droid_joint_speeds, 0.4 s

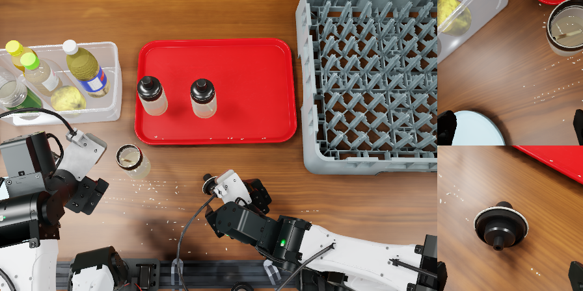R joints 68 72 24 -2 23 24, 167 -1 63, 57 40 -72, 59 -81 1, 91. L joints 14 48 51 -64 -1 45, 194 295 191, 47 10 -88, -44 -83 -34, 90. Camera 18 5 889, 31 1 -95, -1 -100 -2

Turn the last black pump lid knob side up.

[0.04, 0.21, 0.08, 0.06, 0.09, 0.11, 0.03, 0.00, 0.00, 0.00, 0.00, 0.00, 0.00, 0.04]
